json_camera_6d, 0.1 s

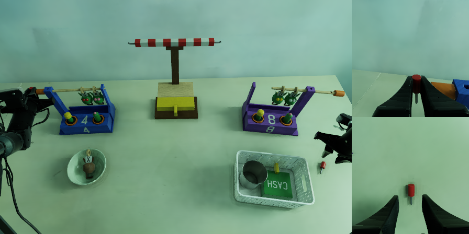R 507 128 751, 3 54 84, 85 44 -31, 34. L -498 -88 800, -21 -70 68, 98 -18 11, 12. Camera 766, -2 -56 -83
{"right": {"position": [0.507, 0.128, 0.751], "rotation": [0.533, -0.720, 0.445, 0.845, 0.438, -0.306], "gripper": 0.034}, "left": {"position": [-0.498, -0.088, 0.800], "rotation": [-0.046, -0.693, -0.720, 0.977, -0.183, 0.113], "gripper": 0.012}}

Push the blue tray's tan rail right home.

{"right": {"position": [0.510, 0.133, 0.752], "rotation": [0.537, -0.709, 0.457, 0.843, 0.436, -0.314], "gripper": 0.034}, "left": {"position": [-0.498, -0.088, 0.800], "rotation": [-0.046, -0.693, -0.720, 0.977, -0.183, 0.113], "gripper": 0.005}}
